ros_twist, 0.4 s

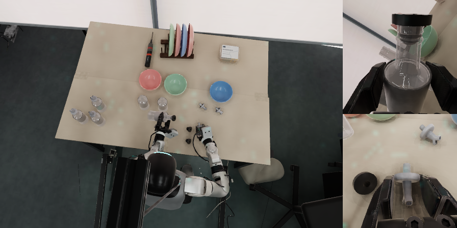R 325 -150 19, 81 43 -41, 42 -90 -10, 33. L 333 42 111, 100 -9 4, -1 -53 -85, 53. Camera -32 -43 1367, 29 4 -96, 15 -99 0

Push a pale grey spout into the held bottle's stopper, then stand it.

right_twist: {linear: {x: -0.001, y: 0.006, z: 0.046}, angular: {x: -0.03, y: 0.04, z: 0.06}}
right_gripper: {position: 0.021}
left_twist: {linear: {x: 0.000, y: 0.000, z: 0.000}, angular: {x: 0.00, y: 0.00, z: 0.00}}
left_gripper: {position: 0.042}
